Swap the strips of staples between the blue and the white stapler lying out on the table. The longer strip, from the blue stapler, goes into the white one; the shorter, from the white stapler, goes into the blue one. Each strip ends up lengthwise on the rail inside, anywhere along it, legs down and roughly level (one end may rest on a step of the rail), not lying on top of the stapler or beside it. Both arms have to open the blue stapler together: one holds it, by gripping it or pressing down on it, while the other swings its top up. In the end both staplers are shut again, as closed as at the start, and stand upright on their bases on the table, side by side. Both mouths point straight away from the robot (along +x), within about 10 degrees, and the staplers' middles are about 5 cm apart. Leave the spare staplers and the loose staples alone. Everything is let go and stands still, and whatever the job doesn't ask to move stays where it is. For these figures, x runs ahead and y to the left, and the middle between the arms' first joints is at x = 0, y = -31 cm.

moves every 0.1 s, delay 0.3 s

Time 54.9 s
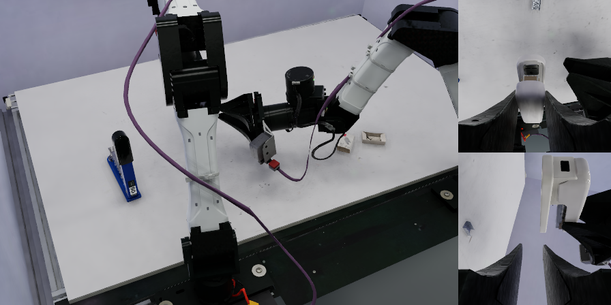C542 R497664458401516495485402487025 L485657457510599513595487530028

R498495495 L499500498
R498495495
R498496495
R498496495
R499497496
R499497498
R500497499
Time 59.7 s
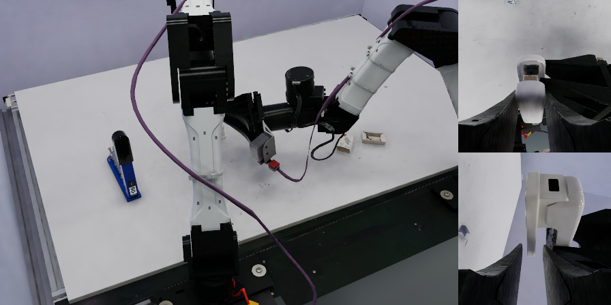C542 R497662457401514494487402487024 L494658457511599510597487521028

R500500500500500500490 L505499501
R500498500500500500492 L504498501
R500498500500500500492 L504499501
R500498500500500500492 L504499501
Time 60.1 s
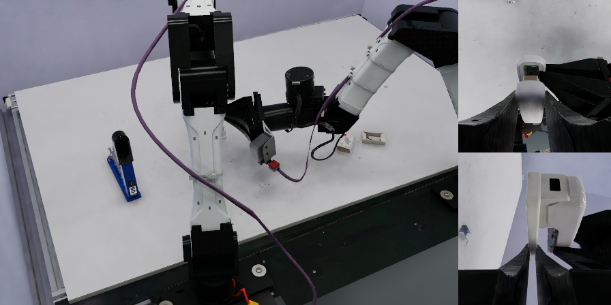C542 R497663457401515494486402487008 L494658457510599510597488520028

L504499501
L504499501
L504496501506500500490
L503493500511499501490
L503487498521498503490
R499495500 L502479497530497505490
R499494500 L502474494537495507490
R499493500 L502472494541495508490
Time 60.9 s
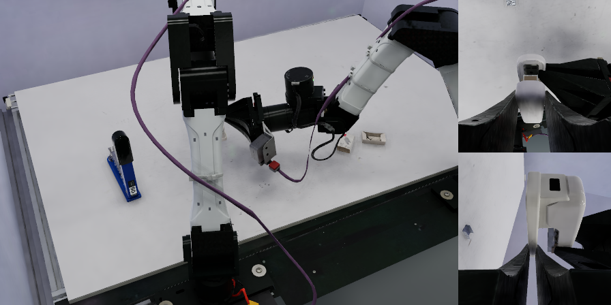C542 R497664457402517494484402487008 L494658457509598516597487520028

R500495502 L503474493543495508490
R500496504 L504476492543496507490
R501497505 L505480492542496507490
R501497505 L505481493541496506490
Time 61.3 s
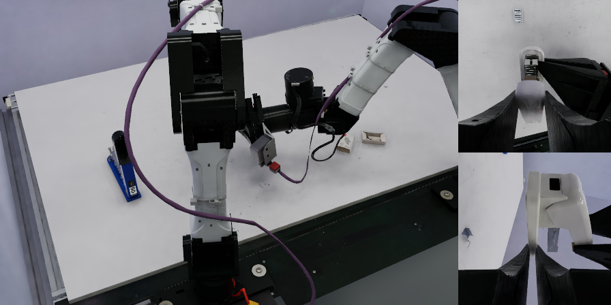C542 R496663455401515492486402486008 L494651453498585553597489522028

R501497505 L506485494538497506490
R501497506 L506487495535498505490
R501498506495503500492 L505489500525498503490
R502498506491503500492 L505490505517499502490
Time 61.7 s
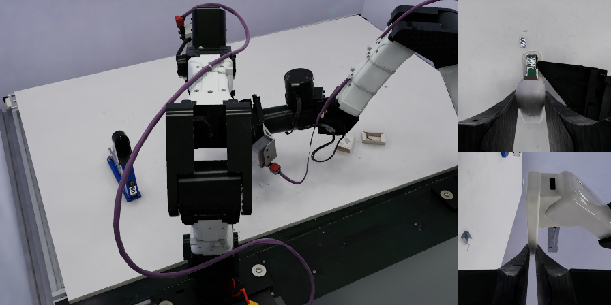C542 R496663454402515492486402486008 L494646447488556582597489522028

R503500507481503498492 L505489513506500500490
R505501507472504497492 L506487519500500499490
R506502508464504495492 L506486524494500498490
R507501507459505494492 L506481527492500498490
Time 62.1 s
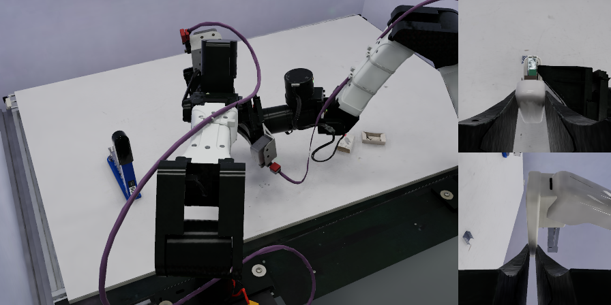C542 R496664455402516492485402490008 L495644445484540590597489522028

R508501506456505493492 L505482529491500497490
R507501504455504493492 L504486527490500497490
R506502503454504493492 L503489528489499496490
R506502504454504493492 L502492530489498496490
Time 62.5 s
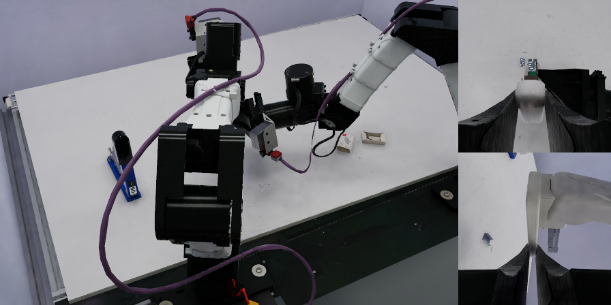C542 R498666458402518491481403517009 L496643451484548586597492522028

R505503504453504493492 L501495532489498496490
R505503504453504493492 L500497533489498496490
R505502504453504493492 L500500533489498496490
R504502503453503493492 L501502534489498496490
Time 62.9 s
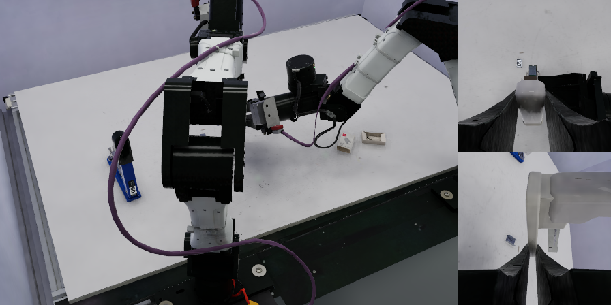C542 R501668459403520487476422558009 L497642460485562577597496522028

R504502503453503493492 L501506534489498496490
R503503502453503493492 L500509534488498497490
R502504502455502494492 L499514531488498497490
R501506501456502494492 L498518529487498497490
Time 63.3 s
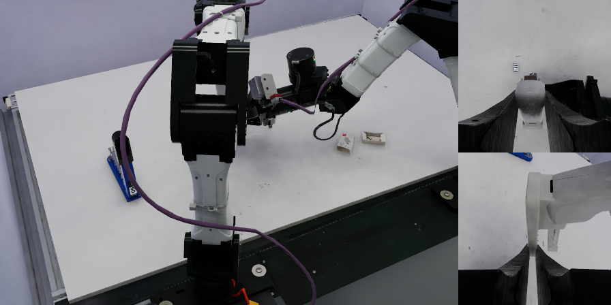C542 R503670461403521484476449582009 L499642469486570570598498521028

R500506499459501495492 L498521525487498497490
R500505500461501496492 L498521523488498497490
R499503501464501497492 L498520521489498497490
R499502501467501498492 L498518520490498497490
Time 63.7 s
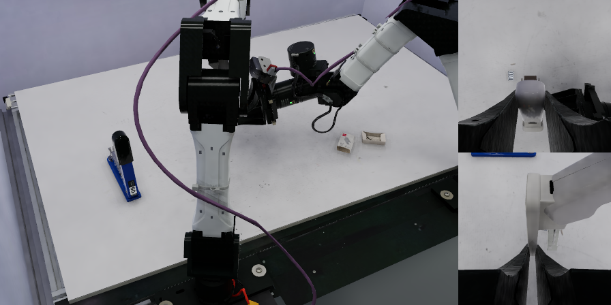C542 R505673464404521481479492597008 L500647481488580559598500520028

R499500502470501499492 L498517518491499497490
R499500503472501499492 L498516516492499497490
R498500503475501499492 L498515514493498497490
R498499504477501499492 L497514514494498497490
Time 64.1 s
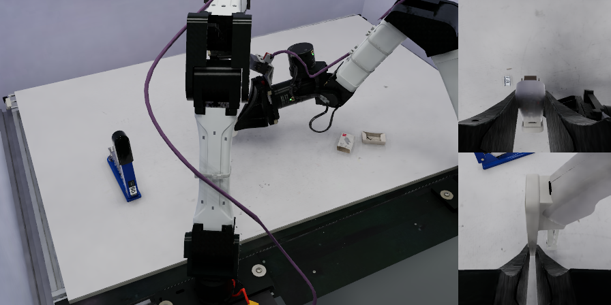C542 R506676464405519477481520596008 L501653486488586550598502519028

R498499503479502499492 L497513512495498497490
R498499504481502500492 L497513511495497497490
R497499504484502500492 L497511509496497497490
R497499505487502500492 L496510508497497497490
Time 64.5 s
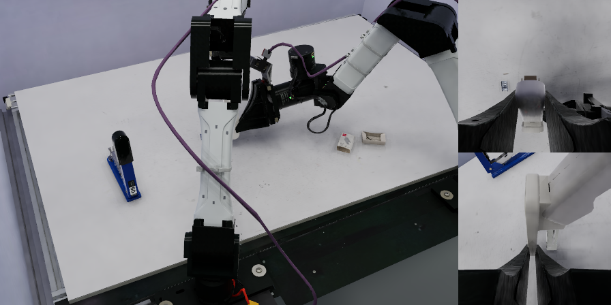C542 R507677465405517474484544588008 L502658491489590543598503517028

R496498504491501501492 L496506506499496497490
R496497505494501502492 L495503505500496497490
R495497505497502502492 L495501504500496498490
R496497506498502502492 L495501505501496498490
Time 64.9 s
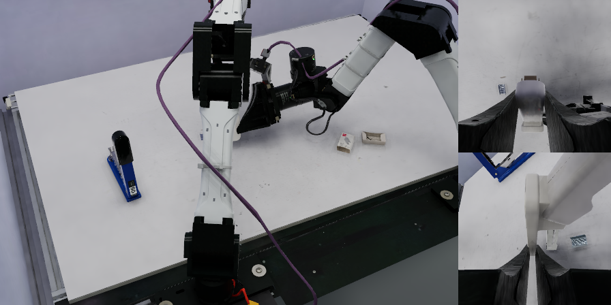C542 R508678464405515473486556582008 L502662492490592539599504516028

R496497506 L495500504501496498490
R496497506 L495500504501496498490
R496498506 L495500504501496498490
R496498506 L495500504501496498490
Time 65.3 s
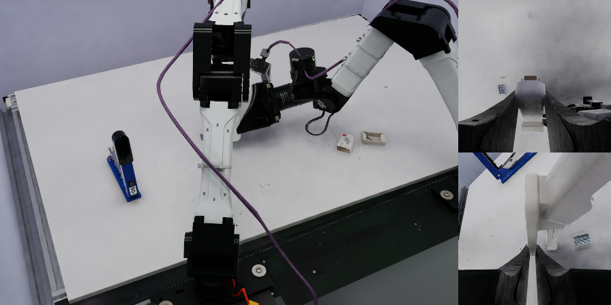C542 R508678464405515472486558580008 L502662492490592538599504516028

R496498507 L495500505501496498490
R496497507 L495500505501496498490
R496498506 L496500504501496498490
R496498506 L496500504502496498490
R496498507 L496500504502496498490
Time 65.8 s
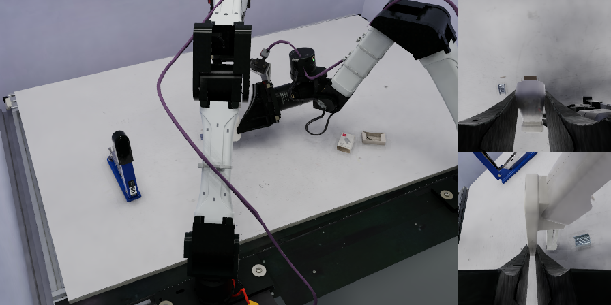C542 R508677464405514472486559580008 L502662492490592538599504516028

R496498507 L496500504502496498490
R496498507 L496501504502496498490
R496498507 L496500504502496498490
R496498506 L495500504502496498490
R496498506 L496500504502496498490
R496498504 L496500504502496497490
R497498504 L497500504502496497490
R497498504 L497501504502496497490
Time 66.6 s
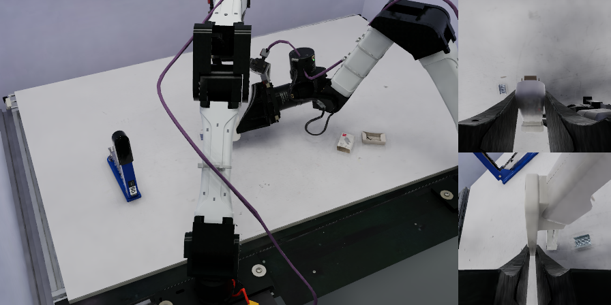C542 R507677464405514472485559580008 L502662492490592538599504516028

R497498504 L497500504502496497490
R497498504 L497501504502496497490
R497498504 L497501504502496497490
R497498504 L497501504502496497490
R497496503507501503492 L497495500504496497490
R496494501512500503492 L496490496505496498490
R494490499524500505492 L495479488509496498490
R492483498534500508492 L493466481513495499490
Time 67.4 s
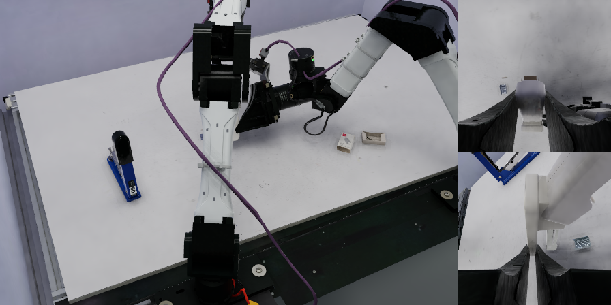C542 R507678464405514472485559579008 L501662493490592538599504516028

R490477496544499510492 L492457471516495499490
R491471496550500511492 L494449467519496500490
R493470499554500512492 L497450466521497499490
R495474500555501511492 L499456465521498498490
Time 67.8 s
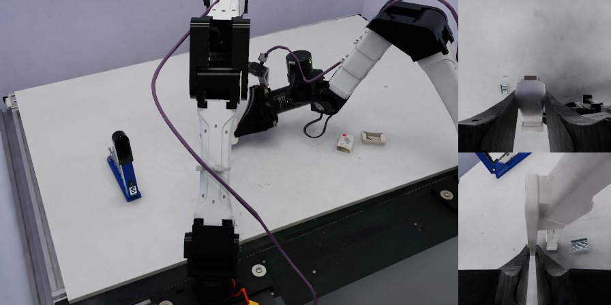C542 R505679462405516472481542589008 L499660488488589544598504520028

R497479501556501511492 L500467465519499498490
R498482501556501510492 L501474465518499497490
R499483501556501509492 L502480465518500497490
R499483501555501509492 L503482465518500497490
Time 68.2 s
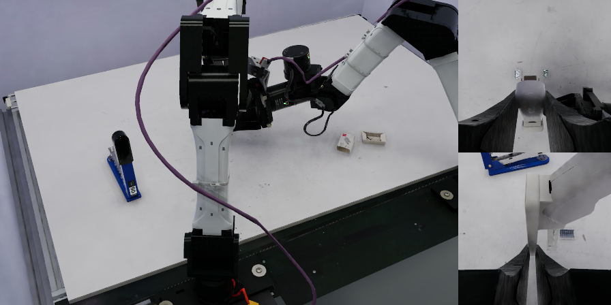C542 R501672459404517477476495597008 L496646476484578560597502523028

R499482500555500509492 L503485465519501498490
R499481500555500509492 L504488466518502498490
R500482500554500509492 L504493469518503499490
R500483500553500509492 L505496471517504499490
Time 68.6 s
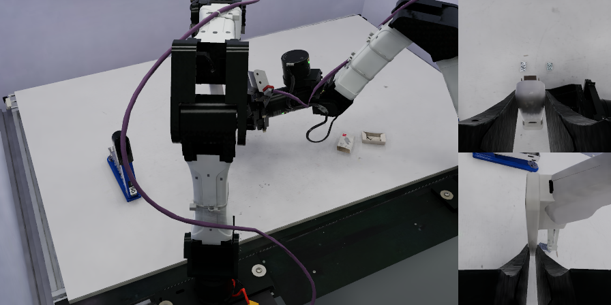C542 R498670457403518483476448582008 L495641464482567572597499525028

R501484501549500508492 L505500476516504499490
R501485501546500508492 L505502480515504500490
R501488501539500507492 L505504486512505501490
R502491500533500506492 L505506489509505501490
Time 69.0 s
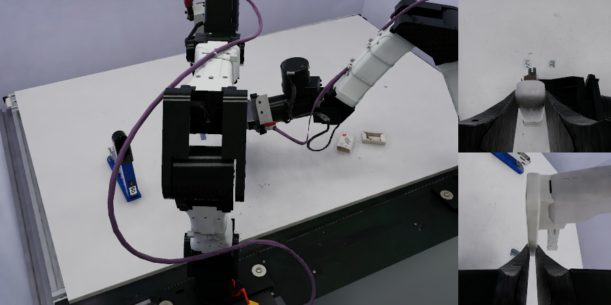C542 R496667456402516488480418553008 L494640455481555581596495526028

R503495499523500504492 L506507495505505501490
R504498498515500502492 L506507498502504500490
R505501498509500501492 L506507500500504500490
R505503497506500500492 L506507500499504500490
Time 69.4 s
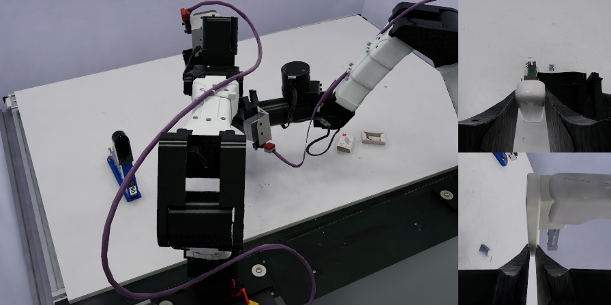C542 R494663457401513492486403519008 L493639449481543588597492525028

R505503496504500500518 L506507500499504500490
R505504496503499499518 L506507500499504500490
R505504496503499499517 L506507500499504500490
R506508495502499498500 L502507500
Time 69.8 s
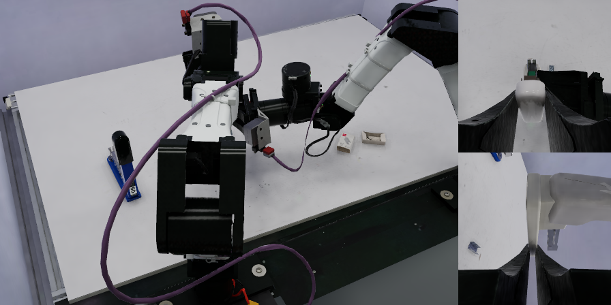C542 R494662457401512493488402514009 L493639449481542589597492524028

R506509495502499497500 L500505500
R506510495501499497500 L499501501
R506509495501499497500 L499501501
R506509495501499497500 L496501501
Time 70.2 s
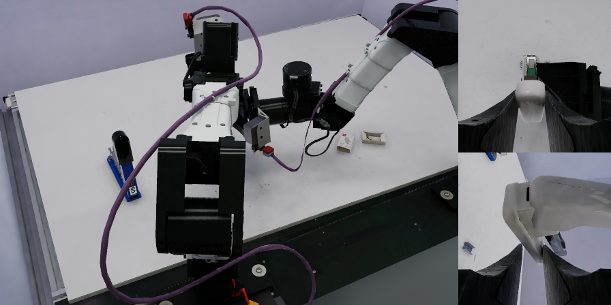C542 R494660458401510494490401513025 L495640449485543589597491521028

R506509495501499497500 L493501501501498501490
R506509495501499497500 L486501500501495502490
R506509495501499497500 L480501499501493502490
R505509495501499497500 L469504497501490502490
R504508495501499497500 L458505495502486503490
R509506499497501497500 L452511492503485505490
R514504503493502498500 L452515490506485507490
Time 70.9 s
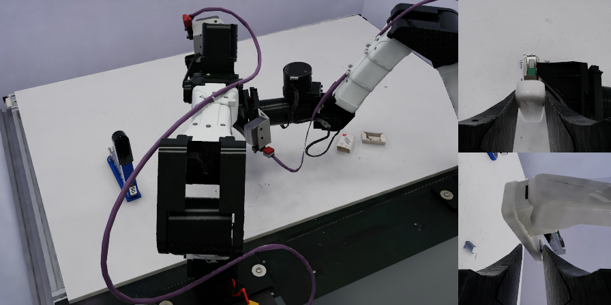C542 R495661457401510494490401512025 L493642448484545588597491522028

R528498512483507499500 L453520488508486510490
R540488521473511500500 L454522488510487512490
R553474531462517503500 L459517492511489513490
R561465541455521506500 L462510496512490513490
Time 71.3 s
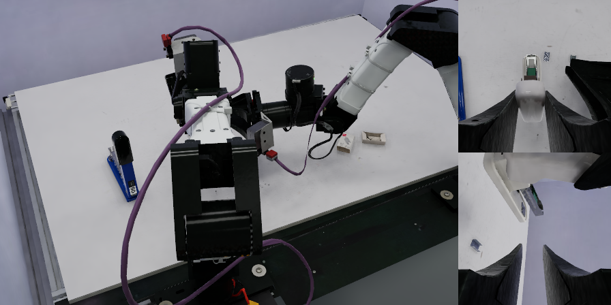C542 R498664456401512493487402516025 L482653443472548583594493535028

R567468544450524506500 L471499502513492511490
R568477542447523505500 L476494506513494510490
R569488539444522502500 L481494508511495508490
R570496537442521500500 L483496508509495507490
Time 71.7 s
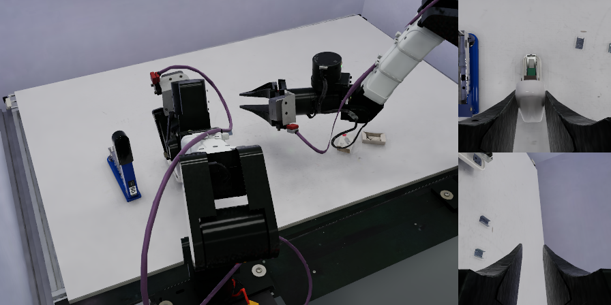C542 R512656464400508505495410544025 L475665438465546581591498540028

R571504535440521498500 L485498507508495506490
R571509531438519498500 L486501504506495506490
R570515527436518497500 L487501501504495505490
R569517523435516497500 L487501498502495504490
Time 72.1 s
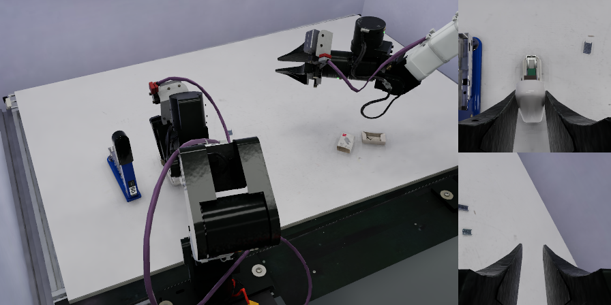C542 R535640482404503529522443579025 L473668439463540584591499541028

R566511521435515499500 L488501497501495503490
R565503519436515502500 L488502496500495503490
R544507504451508501500 L488502496500495503490
R522514489464502500500 L488502496499495503490
